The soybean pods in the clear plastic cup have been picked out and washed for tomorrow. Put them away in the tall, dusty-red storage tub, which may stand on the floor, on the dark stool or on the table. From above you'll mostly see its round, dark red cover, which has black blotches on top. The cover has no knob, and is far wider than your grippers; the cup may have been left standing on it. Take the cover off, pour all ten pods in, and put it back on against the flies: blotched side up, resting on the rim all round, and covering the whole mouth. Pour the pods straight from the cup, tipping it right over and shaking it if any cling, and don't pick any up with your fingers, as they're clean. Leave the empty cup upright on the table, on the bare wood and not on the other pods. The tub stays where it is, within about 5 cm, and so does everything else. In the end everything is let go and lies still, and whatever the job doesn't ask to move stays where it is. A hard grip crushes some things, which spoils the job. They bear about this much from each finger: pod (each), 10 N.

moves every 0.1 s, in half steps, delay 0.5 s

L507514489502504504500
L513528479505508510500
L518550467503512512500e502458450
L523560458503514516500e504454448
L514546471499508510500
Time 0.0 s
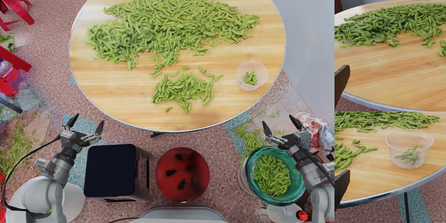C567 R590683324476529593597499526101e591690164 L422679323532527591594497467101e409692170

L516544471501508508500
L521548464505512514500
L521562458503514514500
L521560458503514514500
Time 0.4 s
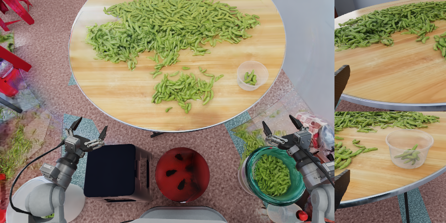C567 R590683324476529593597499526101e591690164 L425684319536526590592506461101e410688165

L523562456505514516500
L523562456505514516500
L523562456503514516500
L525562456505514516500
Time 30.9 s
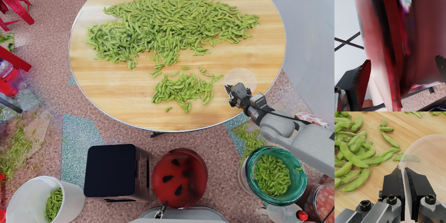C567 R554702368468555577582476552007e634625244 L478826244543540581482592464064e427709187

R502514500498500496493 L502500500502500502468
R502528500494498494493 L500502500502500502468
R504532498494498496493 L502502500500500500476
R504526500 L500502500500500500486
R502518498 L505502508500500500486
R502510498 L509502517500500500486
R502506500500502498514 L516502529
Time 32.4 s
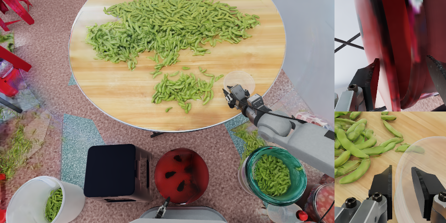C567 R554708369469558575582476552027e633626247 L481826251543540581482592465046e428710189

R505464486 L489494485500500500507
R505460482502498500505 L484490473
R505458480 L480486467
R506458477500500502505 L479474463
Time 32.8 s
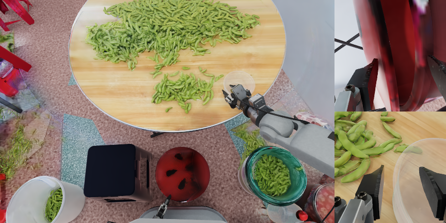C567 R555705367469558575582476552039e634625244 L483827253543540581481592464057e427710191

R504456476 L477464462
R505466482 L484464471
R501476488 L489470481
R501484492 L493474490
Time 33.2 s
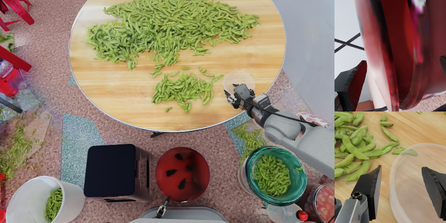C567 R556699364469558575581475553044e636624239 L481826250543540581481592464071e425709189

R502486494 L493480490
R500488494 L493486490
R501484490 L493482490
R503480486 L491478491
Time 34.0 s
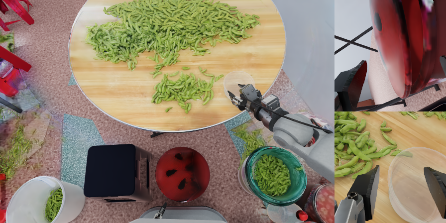C567 R558690358469558575582476553048e638625229 L477816242543540581481592464071e415702181

L496500498
L496500498
L496500498
hold
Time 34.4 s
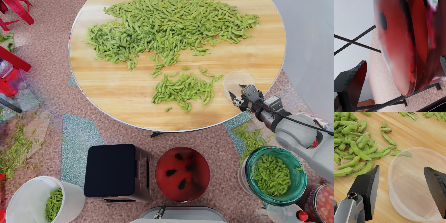C567 R558688357469558575582476553048e638626227 L477814242543540581482592464071e412700179

hold
hold
hold
hold
hold
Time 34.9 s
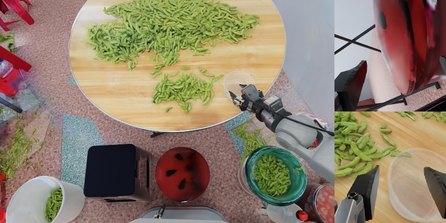C567 R558688357469558575582476553048e638626227 L476814242543540581481592464071e412700179

hold
hold
hold
hold
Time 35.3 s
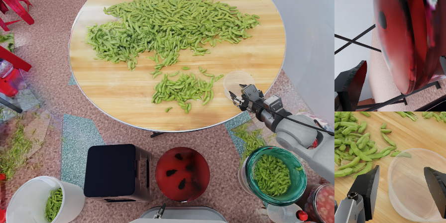C567 R558688357469558575582476553048e638626227 L476814242543540581481592464071e412700179

hold
hold
hold
hold
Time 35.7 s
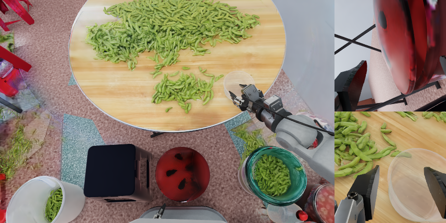C567 R558688357469558575582476553048e638626227 L476814242543540581481592464071e412700179

done
